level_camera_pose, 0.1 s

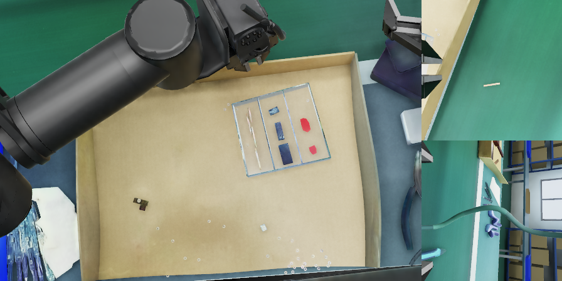R 171 732 329, -25 27 93, 97 0 26, 107. L -81 770 244, -1 100 0, 89 1 45, 14. Camera 854, -18 97 15, 98 18 0
R543683332475527593597500526107 L480693311499600500589501545014

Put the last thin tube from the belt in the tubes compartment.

L481696323499600501583500556016
